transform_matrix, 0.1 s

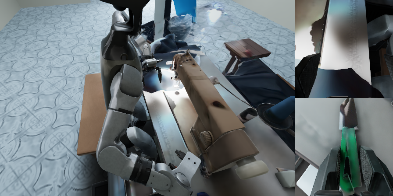R 132 -346 13, 37 29 -88, 60 -80 -1, 22. L 130 70 86, 2 -78 -62, -100 -4 1, 82. Camera -14 -414 587, 15 61 -78, 97 -24 0
right matrix: 0.714 0.595 0.367 0.132 0.521 -0.803 0.288 -0.346 0.467 -0.014 -0.884 0.013; gripper: 0.022
left matrix: 0.029 -0.999 0.025 0.130 -0.621 -0.037 -0.783 0.070 0.783 0.007 -0.622 0.086; gripper: 0.082

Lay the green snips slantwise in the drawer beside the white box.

right matrix: 0.709 0.599 0.373 0.108 0.524 -0.801 0.290 -0.346 0.473 -0.010 -0.881 0.044; gripper: 0.005
left matrix: 0.028 -0.999 0.025 0.130 -0.621 -0.037 -0.783 0.070 0.784 0.006 -0.621 0.086
